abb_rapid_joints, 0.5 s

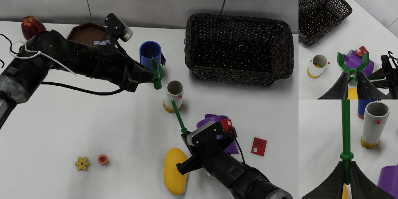R joints 36 87 -28 -11 -20 10, 293 -87 133, 63 52 -58, 62 -79 -4, 9. L joints -19 99 -89 -48 60 46, 368 16 298, 19 -78 -59, -76 -50 42, 9. Camera 16 -16 951, 41 3 -91, 7 -100 0
T_ROB_R: MoveAbsJ [35.5,87.0,-27.5,-10.8,-19.8,10.5], vmax, fine, tool0;
T_ROB_R: g_MoveTo 9.2;
T_ROB_L: MoveAbsJ [-19.3,99.3,-89.4,-48.0,59.5,45.7], vmax, fine, tool0;
T_ROB_L: g_MoveTo 9.3;

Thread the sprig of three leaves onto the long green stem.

T_ROB_R: MoveAbsJ [33.6,87.3,-22.8,-12.3,-31.7,10.5], vmax, fine, tool0;
T_ROB_R: g_MoveTo 0.0;
T_ROB_L: MoveAbsJ [-22.4,101.3,-92.2,-50.3,58.6,40.3], vmax, fine, tool0;
T_ROB_L: g_MoveTo 3.5;
